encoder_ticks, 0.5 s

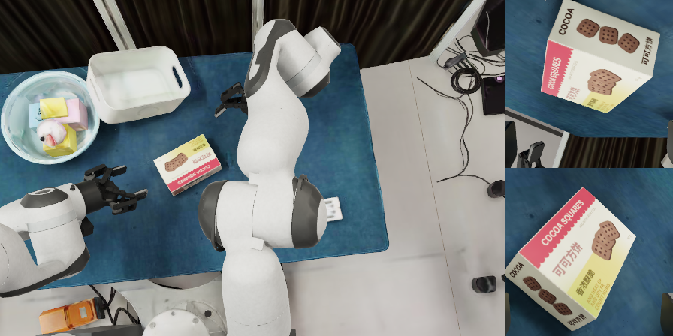R joints 7 43 -23 -89 51 80 123, 563 -187 138, -41 71 -57, 46 70 54, 85. L joints -8 -1 -6 -155 -115 139 -93, 427 54 133, 41 -71 -57, 72 64 -27, 85. Camera 120 -224 1418, 25 -1 -97, -3 -100 0
2131,2534,1784,1037,2623,2960,3453,85,1962,2036,1974,279,745,3633,992,85

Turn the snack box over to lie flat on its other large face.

2126,2547,1784,1055,2619,2956,3454,85,1959,2039,1981,278,751,3633,988,85
